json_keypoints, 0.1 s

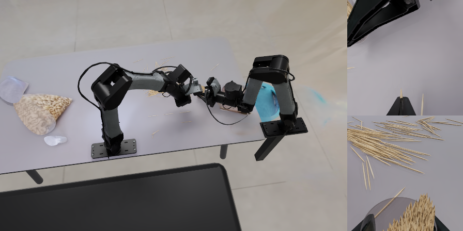R 237 -40 37, 60 76 -26, 78 -62 0, 37. L 171 32 63, 6 -52 -85, -100 -9 -2, 1. Camera -468 199 1037, 50 -7 -86, -14 -99 0
{"right": {"points": [164.7, -130.9, 67.9, 214.2, -22.2, 36.9, 259.1, -57.8, 37.1]}, "left": {"points": [163.4, 94.6, 165.3, 160.8, 30.8, 63.2, 181.4, 32.7, 63.6]}}

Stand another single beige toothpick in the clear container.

{"right": {"points": [164.7, -130.9, 67.8, 217.6, -24.9, 37.0, 255.7, -55.0, 37.2]}, "left": {"points": [177.5, 113.0, 184.2, 177.1, 25.8, 101.2, 197.0, 27.5, 101.7]}}
